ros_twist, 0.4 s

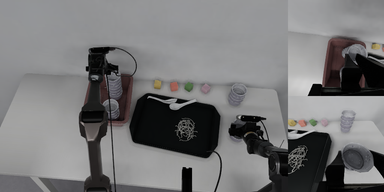R 355 -302 93, 78 0 -63, 0 -100 0, 76. L 541 349 212, 48 4 -87, 9 -100 1, 25. Camera -322 98 1237, 58 4 -81, 7 -100 0

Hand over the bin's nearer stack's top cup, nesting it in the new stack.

right_twist: {linear: {x: 0.000, y: 0.001, z: 0.000}, angular: {x: 0.00, y: 0.00, z: 0.00}}
right_gripper: {position: 0.065}
left_twist: {linear: {x: 0.000, y: 0.000, z: 0.000}, angular: {x: 0.00, y: -0.01, z: 0.00}}
left_gripper: {position: 0.026}
